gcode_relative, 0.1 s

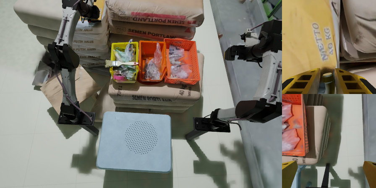R 273 -442 295, 44 3 -90, 1 -100 -3, 94. L 572 325 246, 65 -11 -75, -17 -99 0, 19. Camera -237 22 954, 40 0 -92, 5 -100 2

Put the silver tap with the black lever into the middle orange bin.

T2 G91 G1 X-14.9 Y-0.4 Z2.9 A-0.1 B-0.3 C0.0 S0.0
